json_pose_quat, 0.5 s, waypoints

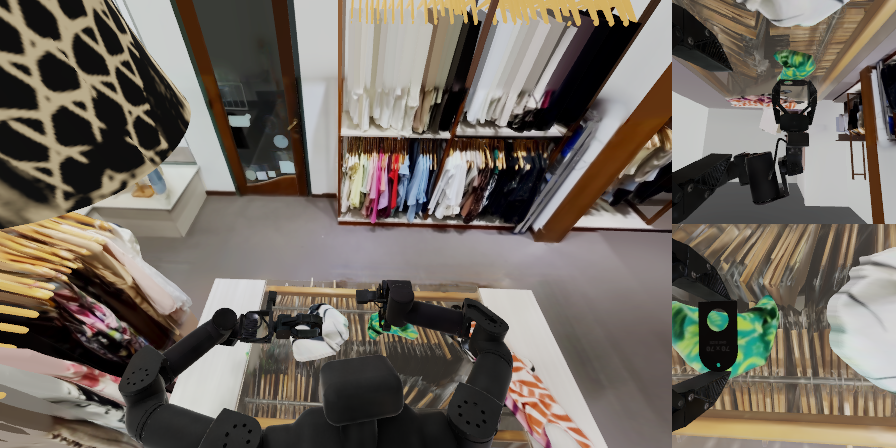R 436 -182 68, 0 0 -100, 99 -11 0, 83. L 355 68 220, 1 -98 -21, 0 -21 98, 97. Camera -53 44 1190, 68 -4 -73, -7 -100 -1
{"right": {"position": [0.436, -0.182, 0.068], "rotation": [0.001, 0.744, 0.668, 0.002], "gripper": 0.083}, "left": {"position": [0.355, 0.068, 0.220], "rotation": [0.630, 0.776, 0.004, 0.002], "gripper": 0.097}}

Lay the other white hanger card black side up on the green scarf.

{"right": {"position": [0.436, -0.180, 0.052], "rotation": [0.002, 0.748, 0.664, -0.001], "gripper": 0.098}, "left": {"position": [0.355, 0.067, 0.220], "rotation": [0.631, 0.776, 0.004, 0.001], "gripper": 0.096}}
